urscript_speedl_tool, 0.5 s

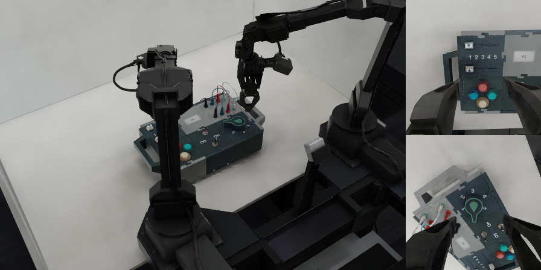R 119 867 1036, 1 100 0, 1 0 -100, 66. L -115 881 998, -10 98 15, 85 1 53, 66. Camera 1072, 0 70 71, 100 0 0

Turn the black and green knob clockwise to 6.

speedl(in_tool([-0.001, 0.001, 0.000, 0.00, 0.00, -0.01]), a=5) # right
rq_move(1) # right
speedl(in_tool([0.000, 0.000, -0.002, 0.00, 0.00, 0.00]), a=5) # left
rq_move(0) # left
